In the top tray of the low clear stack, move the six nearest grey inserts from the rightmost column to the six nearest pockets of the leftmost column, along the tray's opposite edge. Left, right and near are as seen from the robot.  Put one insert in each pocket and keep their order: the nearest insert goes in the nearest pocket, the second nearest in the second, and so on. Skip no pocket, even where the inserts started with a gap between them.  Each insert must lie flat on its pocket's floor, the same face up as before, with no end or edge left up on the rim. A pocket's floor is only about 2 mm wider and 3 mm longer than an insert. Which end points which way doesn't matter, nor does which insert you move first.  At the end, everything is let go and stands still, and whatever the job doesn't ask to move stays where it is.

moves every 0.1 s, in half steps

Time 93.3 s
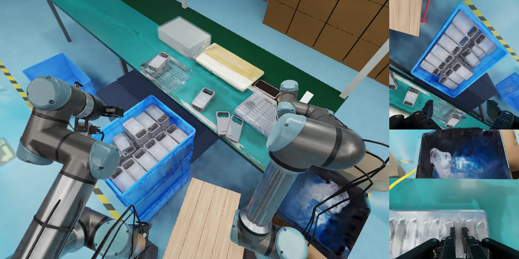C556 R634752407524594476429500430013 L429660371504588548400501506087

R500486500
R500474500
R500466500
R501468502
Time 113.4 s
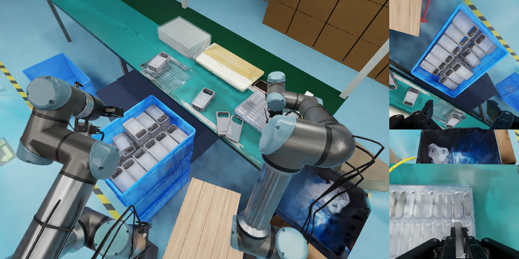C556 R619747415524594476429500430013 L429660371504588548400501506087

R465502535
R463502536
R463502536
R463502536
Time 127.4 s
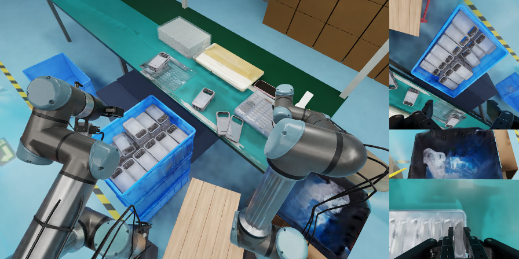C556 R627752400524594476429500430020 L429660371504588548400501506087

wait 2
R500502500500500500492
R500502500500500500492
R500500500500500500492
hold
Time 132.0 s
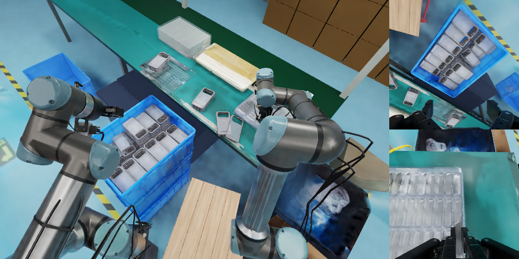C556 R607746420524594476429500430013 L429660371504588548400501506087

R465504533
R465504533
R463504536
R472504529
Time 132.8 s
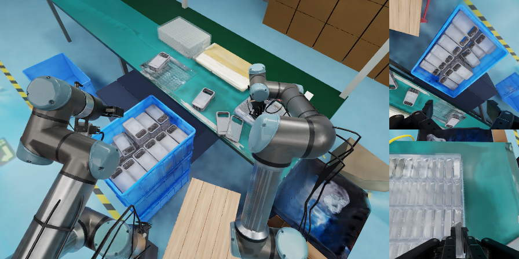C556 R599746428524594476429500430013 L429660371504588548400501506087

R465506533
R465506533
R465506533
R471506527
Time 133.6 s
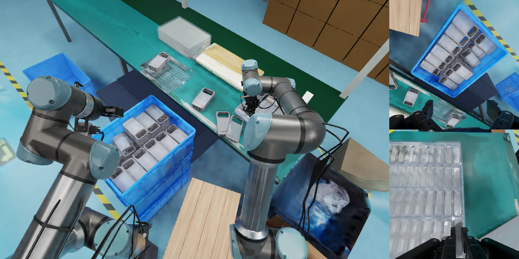C556 R591747436524594476429500430013 L429660371504588548400501506087

R468508530
R471508527
R473508526
R474506524
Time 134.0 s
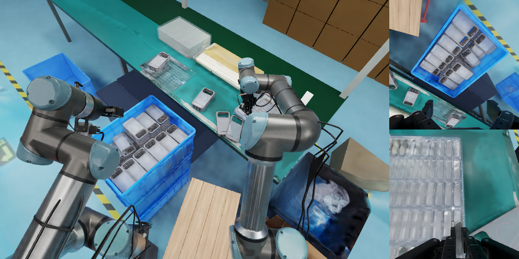C556 R588747440524594476429500430013 L429660371504588548400501506087

R478506522
R480506517
R484506516
R486506513
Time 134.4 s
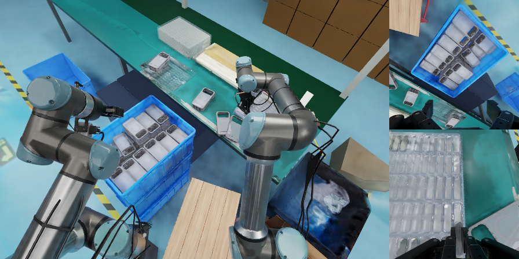C556 R585748442524594476429500430013 L429660371504588548400501506087

R486506513
R487506511
R487506511
R489506510
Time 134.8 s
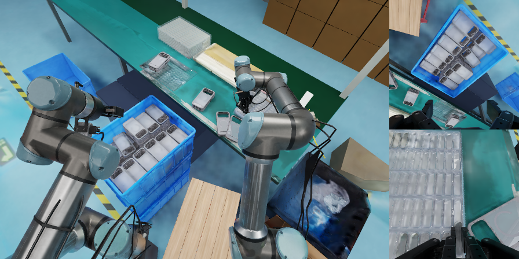C556 R584748444524594476429500430013 L429660371504588548400501506087

R491506510
R491506510
R492506507
R492504507
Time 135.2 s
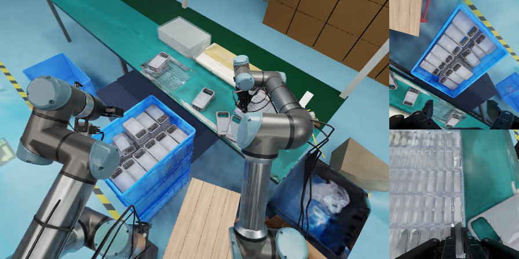C556 R583748445524594476429500430013 L429660371504588548400501506087

R493504504
R493504504
R493506504
R494506506
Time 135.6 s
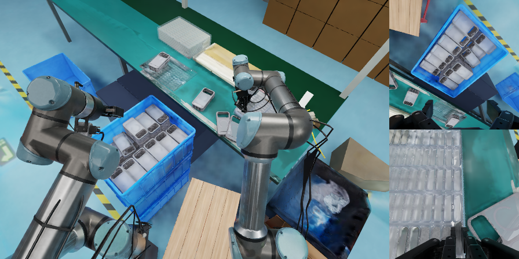C556 R582748445524594476429500430013 L429660371504588548400501506087

R494506506
R494506506
R493506504
R493504504
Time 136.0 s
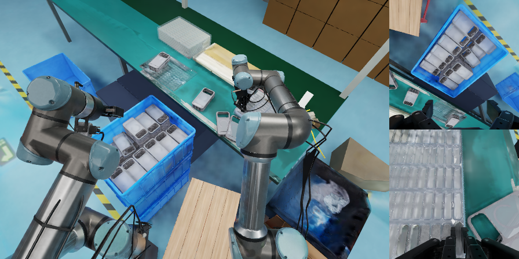C556 R581748446524594476429500430013 L429660371504588548400501506087

R493504504
R495504504
R497504503
R498504501
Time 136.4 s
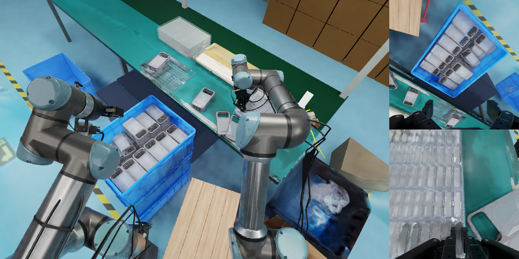C556 R581748447524594476429500430013 L429660371504588548400501506087

R498506501
R500504500
hold
hold
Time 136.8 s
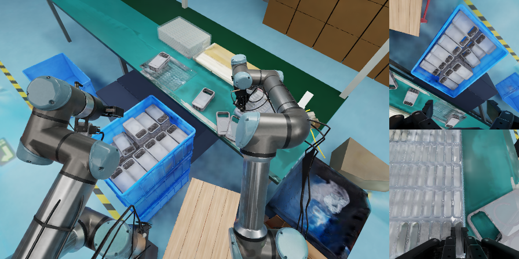C556 R581749447524594476429500430013 L429660371504588548400501506087

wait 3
R500502500
R500504500
R500506500
R500508500
R500510500
R499510498
R499510498
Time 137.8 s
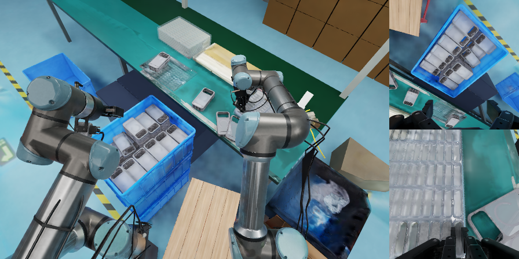C556 R581750447524594476429500430013 L429660371504588548400501506087

R499510498
R500510500
R500508500
R500506500
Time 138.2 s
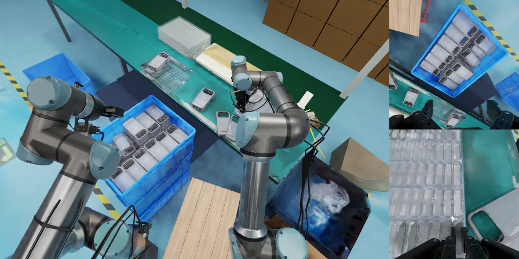C556 R581751447524594476429500430013 L429660371504588548400501506087

R500504500
hold
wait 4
R500500500500500500507
R500500500500502500507
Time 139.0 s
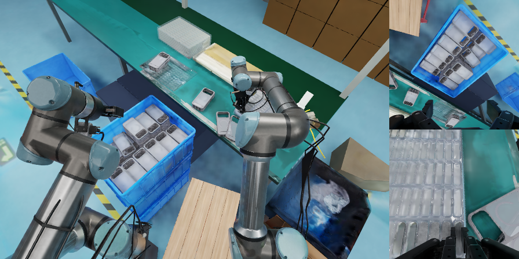C556 R581751447524594476429500430013 L429660371504588548400501506087

R500500500500500500507
R500500500500500500507
R500488500
R500476500
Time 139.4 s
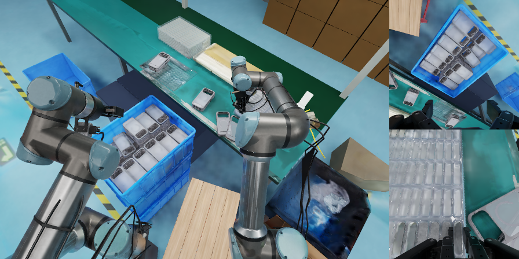C556 R581751447524594475429500430020 L429660371504588548400501506087

R500472500
R500472500
R501478502
R501484502
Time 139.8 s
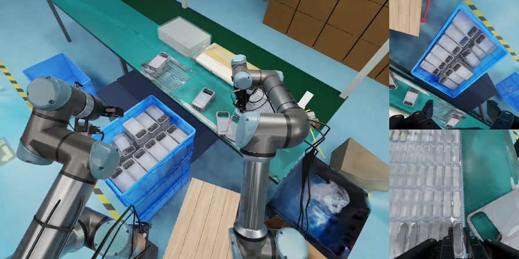C556 R581749447524594475429499430020 L429660371504588548400501506087

R501488502
R501490502
R501492502
R501494502
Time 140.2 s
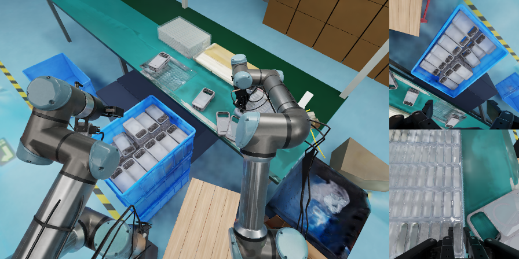C556 R581748447524594475429500430020 L429660371504588548400501506087

R500496500
hold
hold
hold
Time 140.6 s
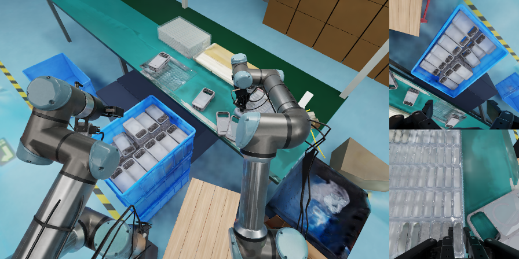C556 R581747447524594476429500430020 L429660371504588548400501506087

hold
hold
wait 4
R497490503500500500540
R492478509500500500540
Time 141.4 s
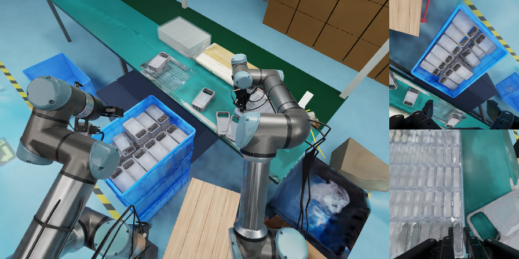C556 R581747447524594476429500430020 L429660371504588548400501506087

R489466512500500500540
R487460513500500500540
R486458513500500500540
R486458513500500500540
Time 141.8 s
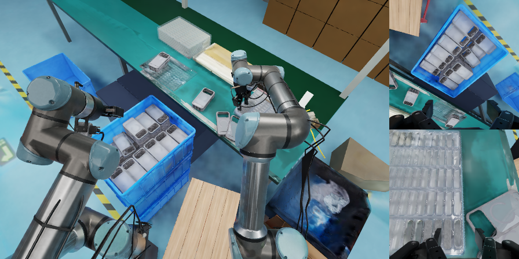C556 R579743448524594476429500430059 L429660371504588548400501506087

R487464511500500500529
R487464511500500500527
R485462511500500500519
R486460513500500500506
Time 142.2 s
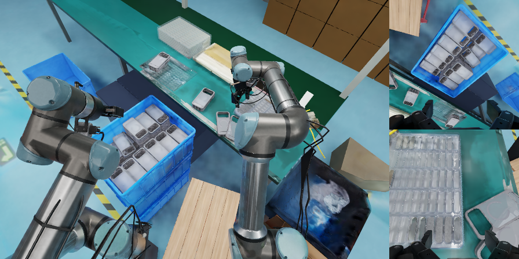C556 R578738449524594476429500430086 L429660371504588548400501506087

R484458514
R484458514
R484458514
R487464511
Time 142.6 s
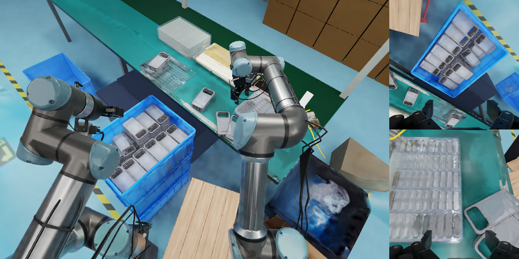C556 R576733451524594476429500430087 L429660371504588548400501506087

R490474508
R493484504
R494492502
R496498501
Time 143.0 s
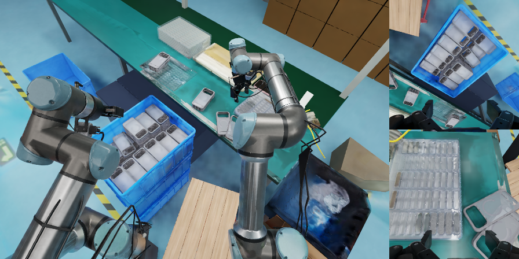C556 R576730452524594476429500430087 L429660371504588548400501506087

hold
hold
hold
hold
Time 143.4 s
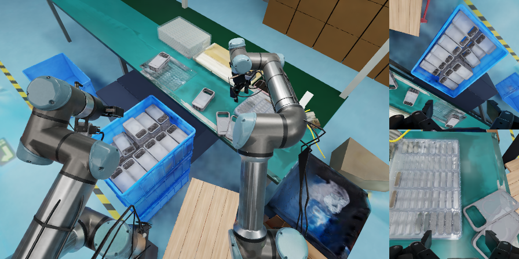C556 R575730452524594476429500430087 L429660371504588548400501506087

hold
hold
hold
hold
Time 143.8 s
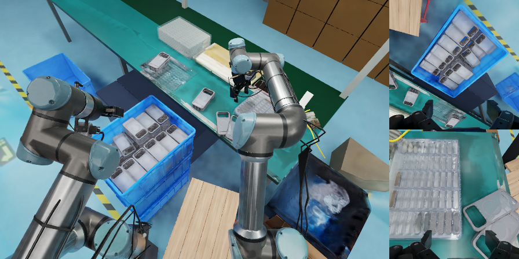C556 R575730452524594476429500430087 L429660371504588548400501506087

hold
hold
hold
hold
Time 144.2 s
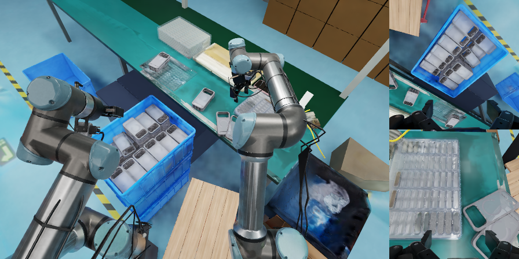C556 R575730452524594476429500430087 L429660371504588548400501506087

hold
hold
hold
hold
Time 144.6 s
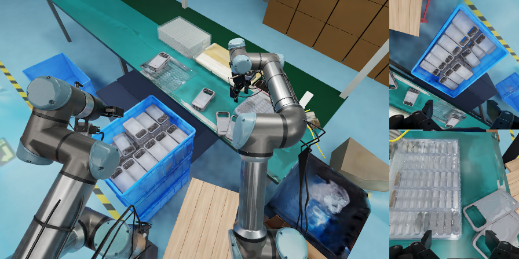C556 R575730452524594476429500430087 L429660371504588548400501506087

done
